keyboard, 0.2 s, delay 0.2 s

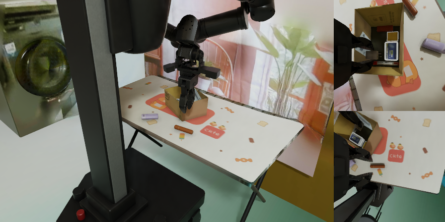R 88 545 969, -1 100 0, -52 0 -86, 41. L 117 616 1243, 6 100 2, -44 1 90, 36. Camera 672, 0 50 87, 100 0 0

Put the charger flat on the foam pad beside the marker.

R> x1 L> f4 z12
